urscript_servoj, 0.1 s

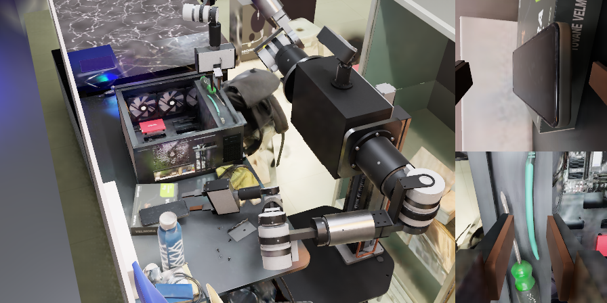R joints 56 58 -32 -108 135 82 -26, 301 -370 300, 0 0 -100, 100 -9 0, 20. L joints 0 101 41 -103 -3 82 -46, 517 -41 77, 88 -40 -27, -29 1 -96, 73. Camera 821 1153 1392, -26 -70 -66, -94 35 0
servoj([0.9821, 1.0177, -0.5589, -1.8774, 2.3494, 1.4315, -0.4572]) # right
rq_move(187) # right
servoj([0.0029, 1.7603, 0.7122, -1.7977, -0.0546, 1.4379, -0.7947]) # left
rq_move(4) # left

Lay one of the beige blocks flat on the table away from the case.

rq_move(194) # right
servoj([-0.0334, 1.7616, 0.6646, -1.8578, -0.0972, 1.4757, -0.7659]) # left
rq_move(2) # left
